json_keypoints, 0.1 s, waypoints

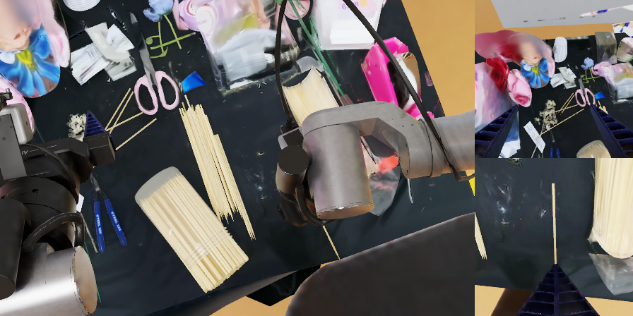R 229 -104 29, -2 0 -100, 7 -100 0, 1. L 437 216 244, 80 -13 -58, -15 -99 3, 103. Camera 155 60 1009, 20 -7 -98, -35 -94 0
{"right": {"points": [231.3, -104.4, 149.4, 228.6, -93.7, 29.4, 230.2, -114.9, 29.4]}, "left": {"points": [340.7, 232.1, 313.8, 427.9, 154.9, 245.5, 445.8, 277.0, 242.0]}}

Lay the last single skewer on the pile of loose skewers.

{"right": {"points": [242.0, -92.8, 164.6, 240.3, -82.1, 44.6, 241.7, -102.1, 44.5]}}
